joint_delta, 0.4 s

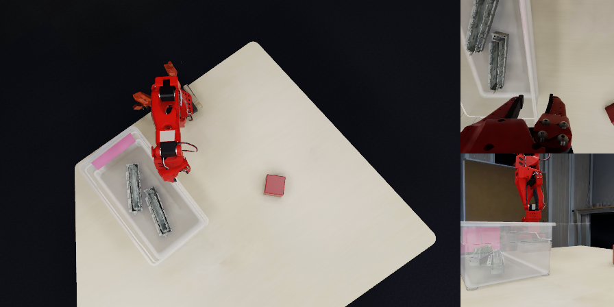R joints 30 -19 9 87 124, 162 -83 163, 21 -11 -97, 0 99 -11, 28. Camera 378 -87 1436, -15 10 -98, 56 83 0

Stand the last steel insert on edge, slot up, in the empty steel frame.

R472482497511486501
